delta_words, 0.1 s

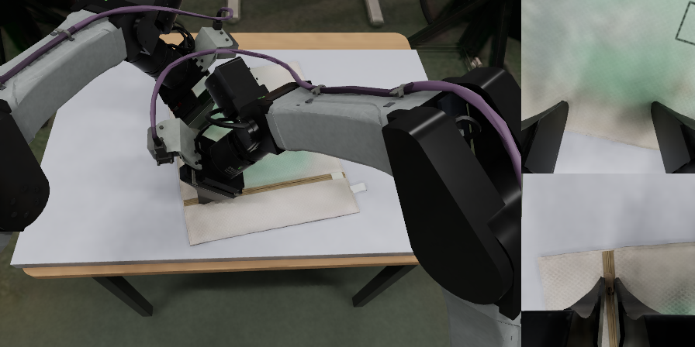R -78 548 288, -69 72 -12, -14 3 99, 10. L -106 541 473, 49 84 25, 49 -3 -87, 87. Camera 589, 3 85 52, 100 -4 0

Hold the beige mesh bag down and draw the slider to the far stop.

R left 25 down 1 near 7 tipleft 1 close 1 L left 1 down 13 near 5 tipnear 2 tipleft 1
